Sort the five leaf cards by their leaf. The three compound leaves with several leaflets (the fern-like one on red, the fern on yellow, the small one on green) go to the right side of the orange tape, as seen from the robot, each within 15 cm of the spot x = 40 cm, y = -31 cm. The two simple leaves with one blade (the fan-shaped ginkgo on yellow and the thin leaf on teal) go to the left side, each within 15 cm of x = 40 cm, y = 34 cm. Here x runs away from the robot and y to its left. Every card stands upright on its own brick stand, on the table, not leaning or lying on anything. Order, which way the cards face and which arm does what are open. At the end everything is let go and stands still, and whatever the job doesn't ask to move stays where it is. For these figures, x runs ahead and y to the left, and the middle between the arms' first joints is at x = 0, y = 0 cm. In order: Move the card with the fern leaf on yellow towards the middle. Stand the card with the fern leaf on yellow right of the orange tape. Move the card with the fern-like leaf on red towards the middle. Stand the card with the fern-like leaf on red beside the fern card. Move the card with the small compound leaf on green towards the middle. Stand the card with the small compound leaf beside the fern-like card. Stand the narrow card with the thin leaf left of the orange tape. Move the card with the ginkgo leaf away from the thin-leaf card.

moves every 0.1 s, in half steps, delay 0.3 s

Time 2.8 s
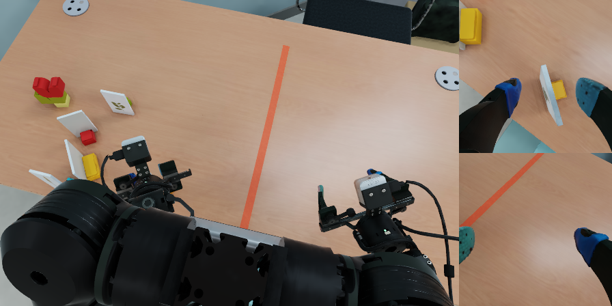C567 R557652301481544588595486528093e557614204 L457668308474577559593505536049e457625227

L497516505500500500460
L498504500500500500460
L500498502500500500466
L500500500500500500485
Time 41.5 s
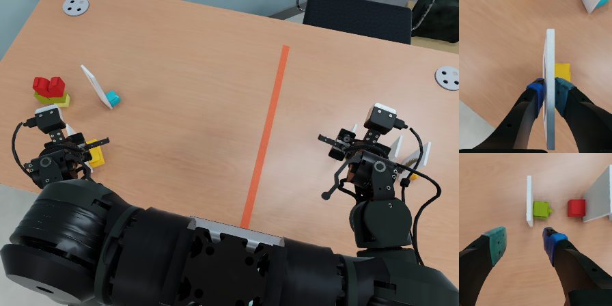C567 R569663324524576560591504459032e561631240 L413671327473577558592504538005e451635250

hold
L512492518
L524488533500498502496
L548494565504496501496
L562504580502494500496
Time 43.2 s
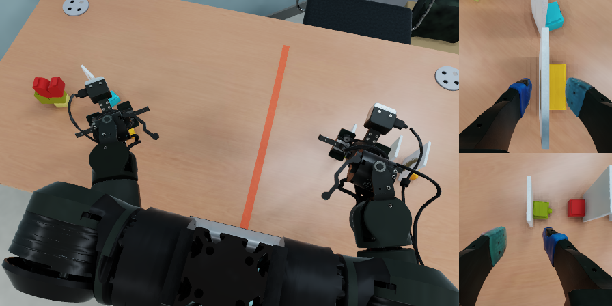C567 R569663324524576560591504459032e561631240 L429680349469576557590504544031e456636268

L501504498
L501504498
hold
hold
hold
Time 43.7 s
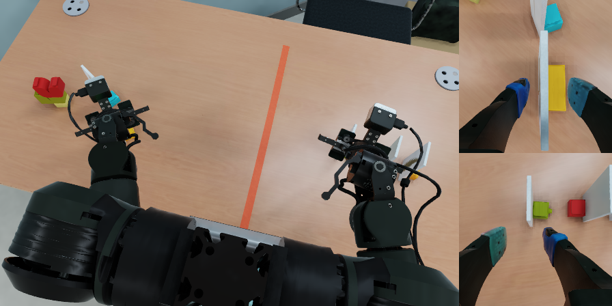C567 R569663324524576560591504459032e561631240 L429680349469576557590504544034e455636268

L505480495
L506460490
L507438488
L510432481
L515432468
L523436458e486498458
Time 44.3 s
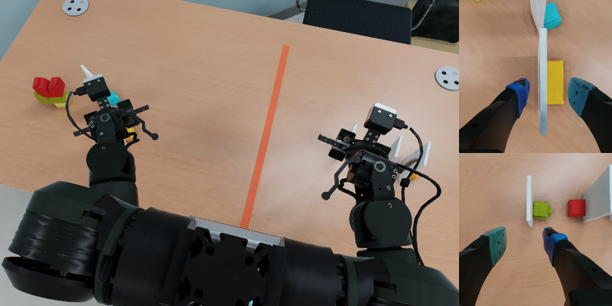C567 R569663324524576560591504459032e561631240 L430677348470577556590504544034e455636267

L523454458e484496459
L519466467
L508480482
L501490496
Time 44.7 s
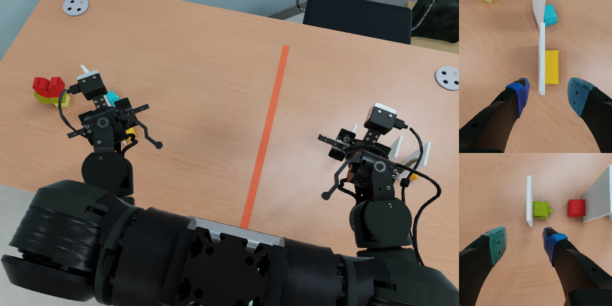C567 R569663324524576560591504459032e561631240 L434664340469577556590504544034e454636261

hold
hold
hold
hold
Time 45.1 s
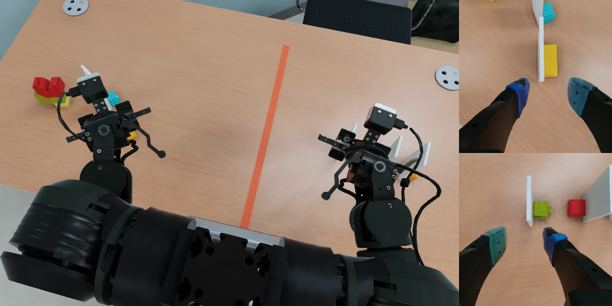C567 R569663324524576560591504459032e561631240 L435661337469576557590504543034e452636257

hold
hold
hold
hold
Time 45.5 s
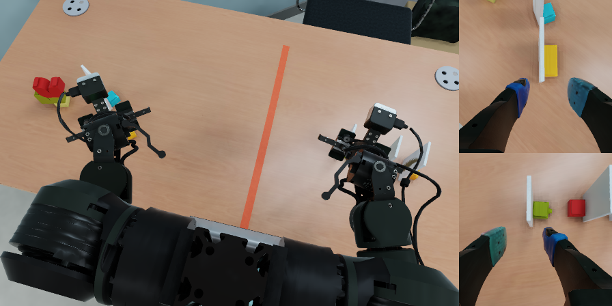C567 R569663324524576560591504459032e561631240 L435661337469576557590504544034e452636257

hold
hold
hold
hold
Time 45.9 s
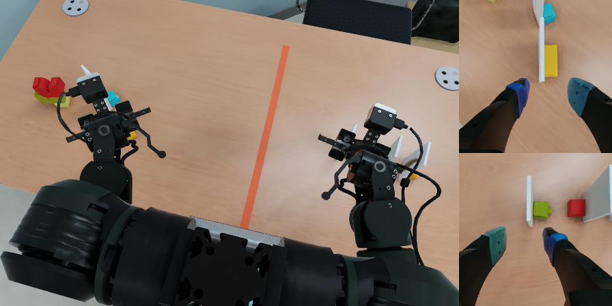C567 R569663324524576560591504459032e561631240 L435661337469576557590504544034e452636257

done
